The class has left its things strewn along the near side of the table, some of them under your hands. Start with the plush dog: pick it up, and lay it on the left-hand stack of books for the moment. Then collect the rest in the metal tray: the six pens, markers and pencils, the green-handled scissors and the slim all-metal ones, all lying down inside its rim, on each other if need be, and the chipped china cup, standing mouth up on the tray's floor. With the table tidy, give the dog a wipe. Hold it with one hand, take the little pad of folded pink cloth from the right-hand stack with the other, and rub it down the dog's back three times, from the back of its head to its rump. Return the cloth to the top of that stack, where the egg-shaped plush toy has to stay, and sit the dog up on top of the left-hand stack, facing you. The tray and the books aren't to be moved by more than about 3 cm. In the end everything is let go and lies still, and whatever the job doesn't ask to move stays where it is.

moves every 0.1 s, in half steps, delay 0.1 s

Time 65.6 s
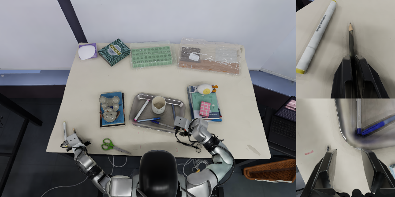C563 R544747325465593512533500594034e581707285 L399758326458555573587499550006e453735263

R541490451501494498500 L504508500499500497506
R541494453501494498500 L505506498
R543498452501494498500 L505506498
R531498468503494499500 L505506498
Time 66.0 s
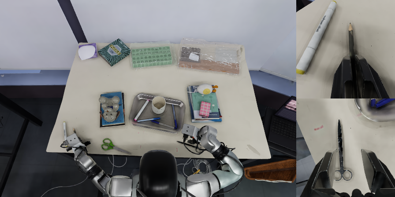C563 R554748315468594509532502595034e587705276 L399758326458554573587499550007e452735263

R511512486504496500500 L504476500
R503530495 L506446501
R504534495 L504440502
R504532502 L507430517513502511500
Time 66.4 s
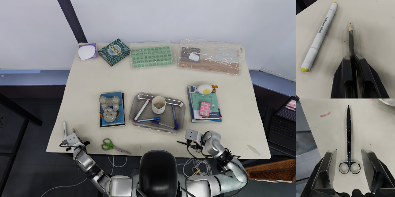C563 R555752311467594508530502595034e589706271 L399752325458557571586500551007e452734263

R502532505 L515428529522502519500
R500530500 L515436529522502519500
R502518501 L515436534524502525500
R503508499 L519436543528504529500
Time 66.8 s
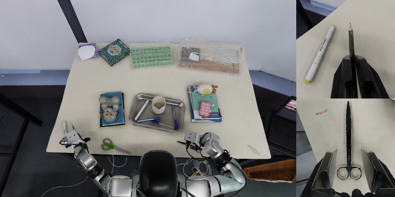C563 R555756312467594509530501595034e588708270 L402743329454545577586502550007e454735264

R503504499 L523428549533504534500
R502504501 L522424551534504536500
R502504501 L527422551534504536500
R502504501 L531422551534506536500
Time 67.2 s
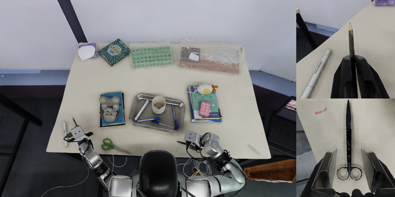C563 R555756312467594509530501595034e588708270 L407731338449518584586511550007e458737266

R502504501 L540426551529510532500
L547428550526514528500
L546438542522512524500
L558450537511518514500
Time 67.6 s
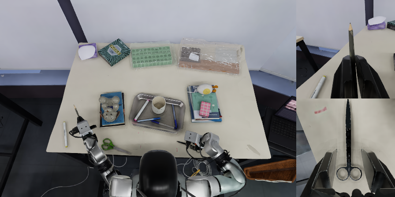C563 R555756312467594509530501595034e588708270 L414721345453499588587518546007e460737269

L570458534501526507500
L569462527496526503500
L570472521488528497500
L573484513480530490500
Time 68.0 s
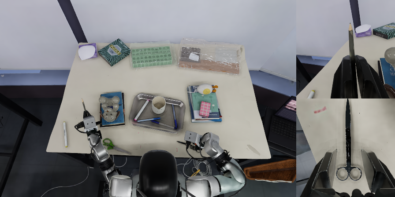C563 R555756312467594509530501595034e588708270 L425716349467504594593521532007e459736271

L582496513475532488500
L589506514473534487500
L592514516476534490500
L591520518477532493500
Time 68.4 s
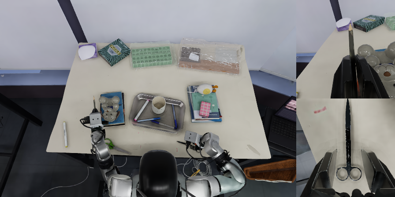C563 R555756312467594509530501595034e588708270 L437717352483520597597518514007e456734274

L575518514483526494500
L573518515486524497500
L575522519487524500500
L583522522487526500500
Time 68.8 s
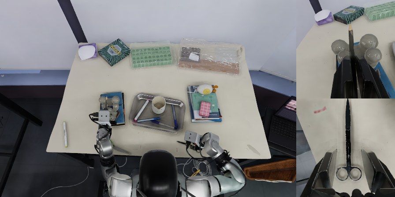C563 R555756312467594509530501595034e588708270 L449722354497530595598517498007e456733277

L583528522487526500500
L584532523486524502500
L583532525488524503500
L556520518493516501500
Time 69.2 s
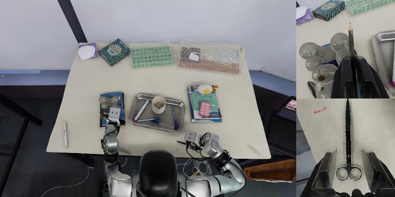C563 R555756312467594509530501595034e588708270 L464729359511541591597517481007e458732280

L556520518495516502500
L565520523496520503500
L578524527496522505500
L555514520498516504500
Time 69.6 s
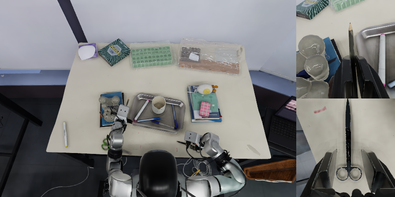C563 R555756312467594509530501595034e588708270 L475735362519546587594518470007e461731283

L555514520496516505500
L562518523496518505500
L575524528495520506500
L578530527495522506500
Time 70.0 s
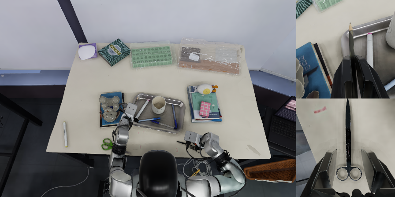C563 R555756312467594509530501595034e588708270 L484739364526550583590519461007e464730286

L572528526496520505500
L561522521496516503500
L546522516499512502500
L531520513502510501500
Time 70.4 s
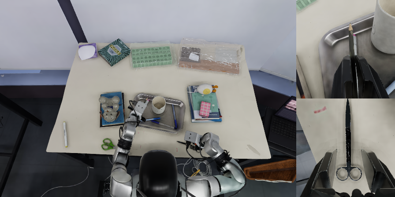C563 R555756312467594509530501595034e588708270 L493746367532556577585519452007e468729290

L525514512504508502500
L523508511504506500500
L522498510505504498500
L515496510505504498500
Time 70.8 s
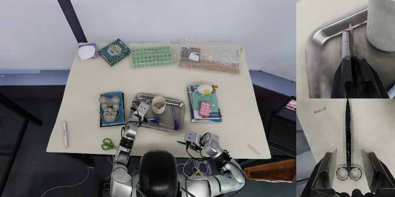C563 R555756312467594509530501595034e588708270 L496752368533557575584519449007e469729290

L514496509505502498500
L512498508505502498500
L510498507505502498500
L510500507505502498500
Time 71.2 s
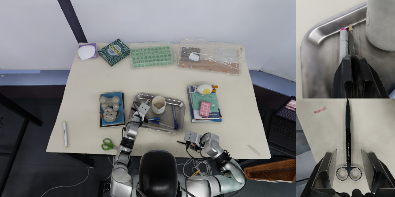C563 R555756312467594509530501595034e588708270 L496754368533557575584519449007e469729290

L512494508505502498500
L512488508505502498500
L513486506505504498500
L513482506505504498500
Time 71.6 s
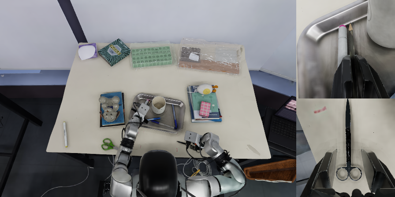C563 R555756312467594509530501595034e588708270 L496755368533557575584519449007e470730289

L513484506505504498500
L510484507505502498500
L510484507505502498500
L510484507505502498500
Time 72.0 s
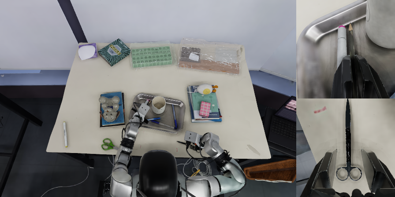C563 R555756312467594509530501595034e588708270 L496755368533557575584519449007e470729290

L510484507505502498500
L510482507505502498500
L508484506
L506488505
L505488504
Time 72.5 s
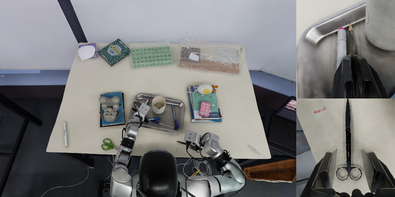C563 R555756312467594509530501595034e588708270 L497755369534556576584519449007e470729290

L505490504
L505490503
L505490503
L505490503
L505492503
L504492502
L503494504
L503494504
L503496504
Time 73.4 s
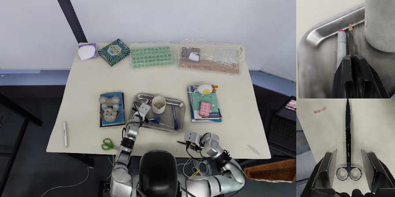C563 R555756312467594509530501595034e588708270 L497754369534556576584519449007e470729290

L504496502
L504494502
L504494502
L504494502
L504494502
L504494502
R497514501500498500495 L504494502503500499531
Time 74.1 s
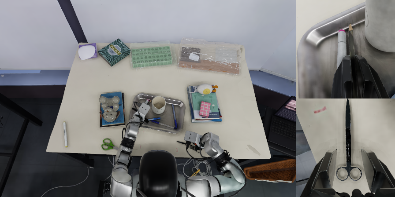C563 R555756312467594509530501595034e588709270 L497754369534556576584519449007e470729290

R496528503500496500495 L504494502503500499531
R499530502501496498492 L497466496503500499519
R502524501501498498492 L491438491
R502516501501498498492 L488432488500498500500
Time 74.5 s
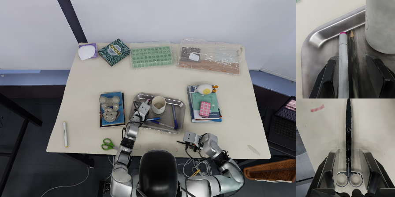C563 R555761312467594509529501596024e588710270 L496749368533555577584521449037e469729289

R499510502500500500492 L470446479502494501500
R500506500498500499492 L451458467505490503500
R500506496497500501492 L437462460507488503500
R499506493496500500494 L458470473506492501500
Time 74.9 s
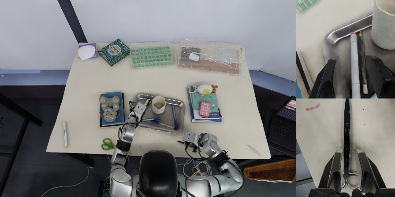C563 R555761313468594511528499596012e587711270 L488742363528554580585524454037e464730287

R499506493497500501495 L455472474506492501500
R500506491496502500495 L444476468505490503500
R500506491496502500495 L432474461507488503500
R500506491496502500495 L454476471506492501500
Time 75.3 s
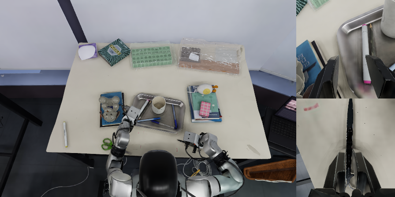C563 R555761313467594511528498596008e587711270 L477738357521551583587528460037e458731281

R497506492496500500495 L451478474506490501500
R497506492496500500506 L439480470508488502500
R499506493 L425480466508486502500
R499506493 L445480476508490502500
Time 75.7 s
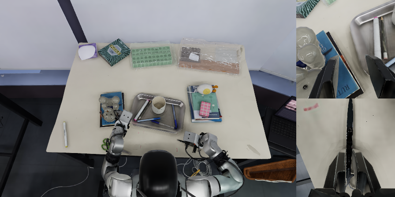C563 R555761313468594511528498596008e587711270 L468736352515549586589531467037e454732276

R499506493 L443480481509488500500
R500506491 L434486477509486500500
R500506491 L419486474510482498500
R499506493 L440486482509488500500
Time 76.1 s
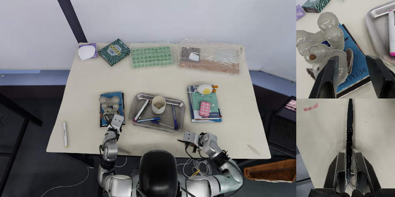C563 R555761313468594511528498596008e587710270 L456733347507545589592532477037e451732269

R499486493 L438488485510486498500
R496464494 L427494485508484497500
R495446497 L413498482509480495500
R493450505 L435498486506484496500
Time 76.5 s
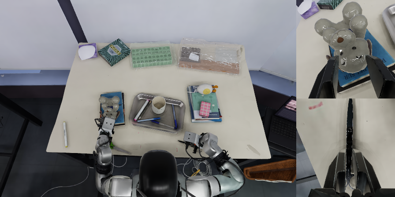C563 R555756312469595509529501596008e587709272 L444732345499540591594532487037e450733264

R479464521 L435500488507482495500
R464468538 L427506485507480495500
R455472547500502500500 L411510481505478494500
R473488529496504498500 L434506486504484495500
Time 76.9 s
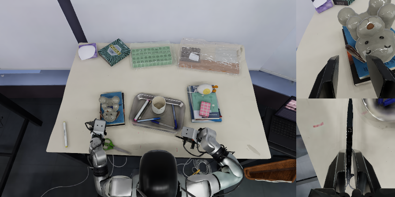C563 R548750319467594510528500596008e585708279 L432733343490537592596529499037e450733261

R473494533497506496500 L435508484503484495500
R465496545 L426510478502480492500
R454492558 L415514474500476491500
R472498540 L434510479499482493500
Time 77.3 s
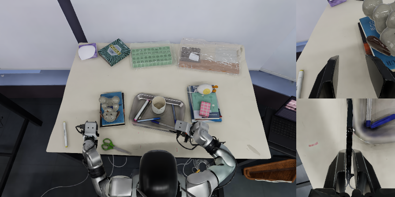C563 R541749325467594510529500596008e579708287 L422734340482537591596525509037e449733260

R472498540499504497500 L434512479496482494500
R463494549 L427512476495480491500
R453488560503504499500 L416516471494476490500
R472492544 L437512474495482491500
